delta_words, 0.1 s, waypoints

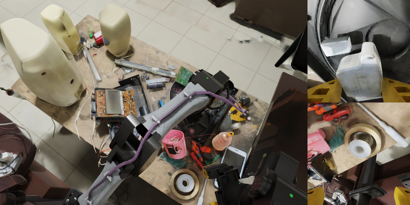R 156 589 19, -33 93 17, 20 25 -95, 71. L 108 689 278, -16 98 13, 37 18 -91, 40. Camera 757, 0 90 43, 100 0 0

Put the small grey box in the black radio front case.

R down 1 tipaway 0 open 1 L right 2 down 1 away 1 tipright 1 close 10
